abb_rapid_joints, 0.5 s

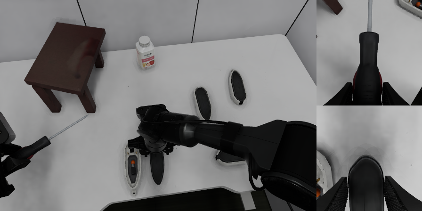R joints 52 121 -82 -8 52 59, 275 8 50, 15 -1 -99, -3 -100 0, 39. L joints 25 65 -47 -27 67 93, 232 315 196, 34 -30 -89, -83 -55 -13, 32. Camera 29 29 693, 52 -6 -86, -11 -99 0
T_ROB_R: MoveAbsJ [52.0,121.0,-82.0,-8.4,52.5,59.0], vmax, fine, tool0;
T_ROB_R: g_MoveTo 38.6;
T_ROB_L: MoveAbsJ [25.1,65.3,-47.4,-27.3,66.5,93.4], vmax, fine, tool0;
T_ROB_L: g_MoveTo 32.1;

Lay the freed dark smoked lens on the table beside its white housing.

T_ROB_R: MoveAbsJ [52.0,124.2,-80.8,-8.2,48.3,59.1], vmax, fine, tool0;
T_ROB_R: g_MoveTo 33.8;
T_ROB_L: g_MoveTo 18.0;
